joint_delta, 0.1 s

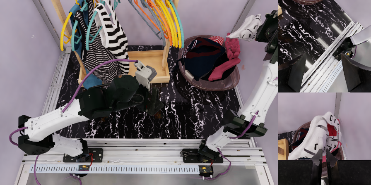R joints -27 95 136 -58 -16 -4, 382 -452 486, 95 -17 -27, -19 -98 -4, 9. L joints -71 75 90 -41 -11 -27, 140 -47 353, 47 -77 -43, -71 -62 33, 70. Camera -178 5 950, 51 1 -86, 1 -100 -1

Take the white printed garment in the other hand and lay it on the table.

R480447523391446525491 L520486469595528578499
